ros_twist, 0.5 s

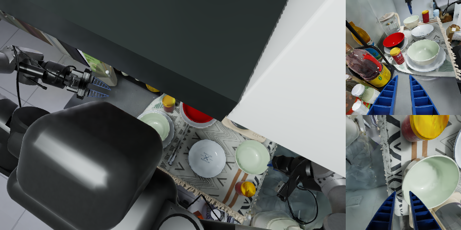R 333 -460 103, 0 17 -99, 0 99 17, 26. L 248 265 197, 27 -88 -38, -94 -17 -28, 21. Camera 89 -132 963, 26 15 -96, 50 -87 0

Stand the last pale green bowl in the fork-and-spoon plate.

right_twist: {linear: {x: 0.000, y: 0.000, z: 0.000}, angular: {x: 0.00, y: 0.00, z: 0.00}}
right_gripper: {position: 0.026}
left_twist: {linear: {x: 0.016, y: 0.045, z: 0.005}, angular: {x: -0.18, y: -0.03, z: 0.33}}
left_gripper: {position: 0.022}
